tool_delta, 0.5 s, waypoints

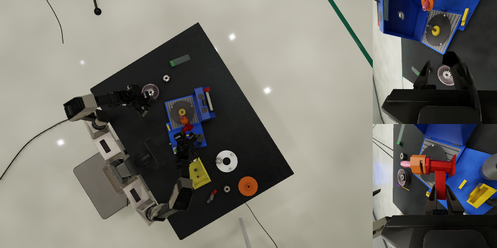R -24 1351 29, 5 70 72, 60 55 -58, 22. L -199 1273 191, 67 74 -9, -65 52 -55, 50. Camera 1459, 0 100 6, 100 0 0

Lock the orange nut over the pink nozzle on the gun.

R493506479462518500478 L474508484512494458501
